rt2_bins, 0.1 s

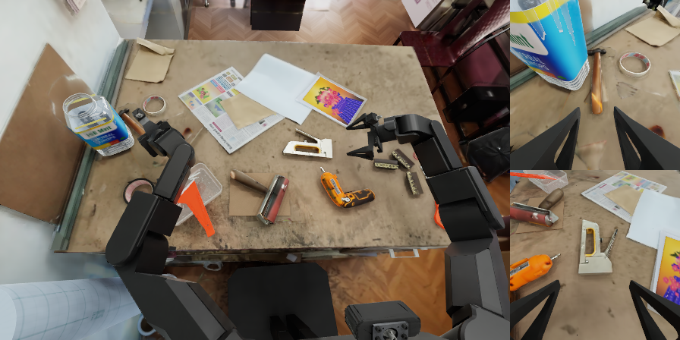R 669 -186 91, 16 75 -64, 98 -20 0, 99. L 725 482 87, 55 58 -60, 72 -70 -3, 46. Base. Camera 292 190 765, 39 -6 -92, -7 -100 4

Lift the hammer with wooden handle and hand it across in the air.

0 128 128 128 128 128 128 0 129 130 124 127 129 130 137 128 128 128
